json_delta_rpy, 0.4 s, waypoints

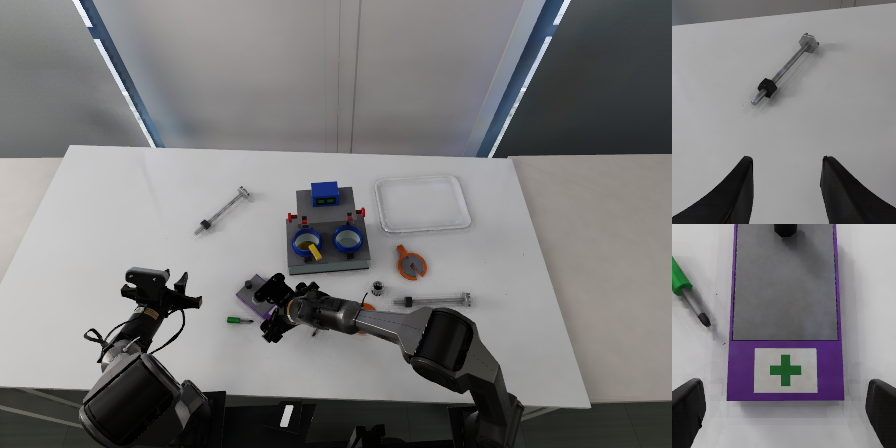R 235 140 49, 30 39 -87, 80 -60 0, 92. L 275 376 137, 90 -5 -44, -10 -99 -8, 40. Camera -107 9 960, 55 1 -84, 4 -100 1

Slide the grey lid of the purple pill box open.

{"right": {"position": {"x": 0.0, "y": 0.1, "z": 0.7}}, "left": {"position": {"x": 9.5, "y": -112.9, "z": -72.4}, "rotation": {"roll": -3.2, "pitch": 8.7, "yaw": -29.9}, "grip": 0.39}}
